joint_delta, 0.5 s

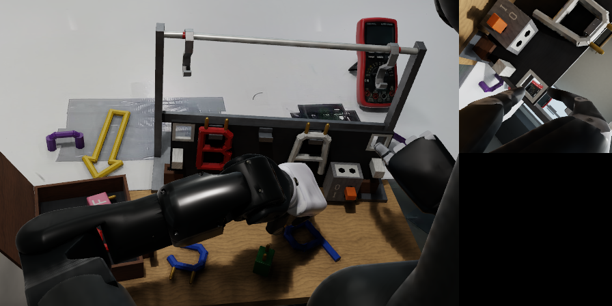R joints -15 -37 26 -24 -92 9 1, 440 -175 144, 86 9 -50, 34 63 70, 24, tips -6 89 168, -6 137 177, -16 96 119, -34 97 119, -51 98 109. L joints -59 21 -61 -12 56 3 -53, 397 -32 40, 22 11 -97, 43 -90 0, 23, tips -14 95 169, -15 144 176, 1 103 122, 22 107 121, 38 110 118. Camera -115 202 719, 70 -17 -70, -14 -98 10

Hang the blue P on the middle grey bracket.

R528528436487593496508505t500501500i500499500 L497479487522512492510506
